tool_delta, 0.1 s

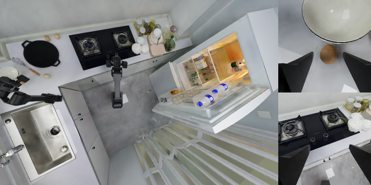R 0 835 362, -1 66 75, 100 -1 3, 86. L -900 1077 153, -41 83 38, 68 0 73, 67. Camera 1115, 26 96 7, 97 -26 0

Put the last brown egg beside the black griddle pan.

R500500500500500500500 L498501516499500501496
